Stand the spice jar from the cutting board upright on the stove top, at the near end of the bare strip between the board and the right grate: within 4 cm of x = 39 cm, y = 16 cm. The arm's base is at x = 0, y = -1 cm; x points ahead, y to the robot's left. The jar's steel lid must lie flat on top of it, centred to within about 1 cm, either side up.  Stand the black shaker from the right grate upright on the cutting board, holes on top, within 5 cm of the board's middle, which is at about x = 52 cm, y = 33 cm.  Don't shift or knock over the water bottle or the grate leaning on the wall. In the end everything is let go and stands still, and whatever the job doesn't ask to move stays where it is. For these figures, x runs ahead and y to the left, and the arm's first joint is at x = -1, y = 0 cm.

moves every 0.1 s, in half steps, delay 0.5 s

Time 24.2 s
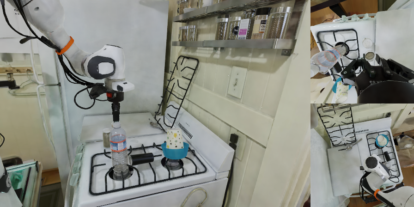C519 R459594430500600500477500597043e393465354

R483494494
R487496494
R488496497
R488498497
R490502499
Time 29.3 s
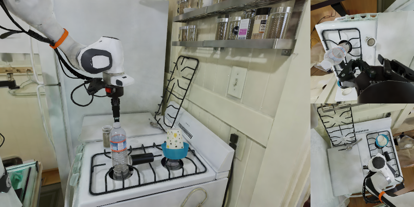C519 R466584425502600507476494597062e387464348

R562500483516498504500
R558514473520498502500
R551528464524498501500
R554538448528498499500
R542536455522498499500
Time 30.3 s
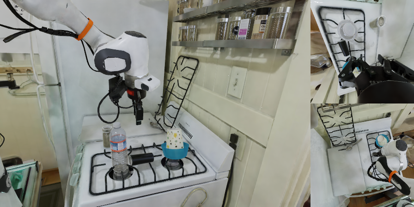C519 R489581414500596529474472592062e394464347

R513556439521500496500
R514560435523500497500
R511554443516500498500
R508548449514500500500
R503540460514500502500
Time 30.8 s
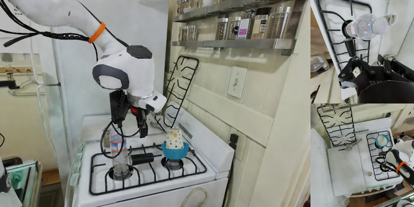C519 R492588403499590543473459587062e398465346

R502536468514500502500
R502532470512500501500
R501530474510500501500
R500524482508500501500
R502520486508500503500
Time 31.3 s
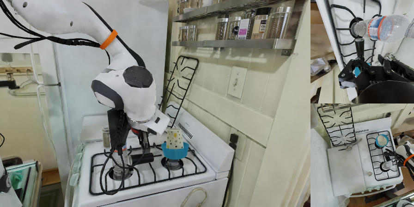C519 R495595393501585553471449581062e403466345

R501518488508500503500
R504518486508500503500
R506520485508500501500
R508518487506500501500
R507516493
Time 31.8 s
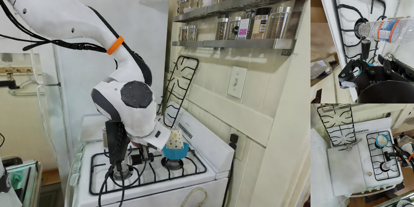C519 R496599388502582558471445578062e407467345

R506512499
R504510500
R504510500
R504510500
R504508500
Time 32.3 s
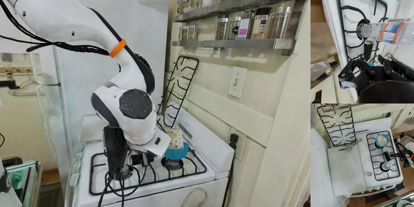C519 R495601385501580560470443576062e409467344

R502506500
R502504500
hold
hold
hold
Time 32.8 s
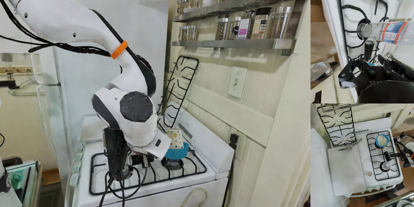C519 R496602385501579561470442576062e410467345

hold
R499512512
R497524522
R497526522
R497532526498500502500
